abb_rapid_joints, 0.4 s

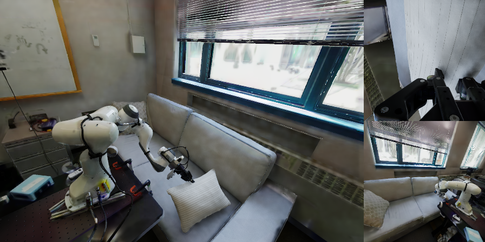R joints 52 94 -48 -108 -29 171 66, 536 -182 161, 26 -82 -51, 5 54 -84, 20. Camera -72 -671 1043, 62 65 -44, 74 -67 5
MoveAbsJ [52.4,94.1,-48.4,-108.0,-29.2,170.9,66.2], vmax, fine, tool0;
g_MoveTo 20.3;

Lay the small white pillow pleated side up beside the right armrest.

MoveAbsJ [51.5,96.4,-48.2,-103.7,-32.8,166.9,69.7], vmax, fine, tool0;
g_MoveTo 0.4;
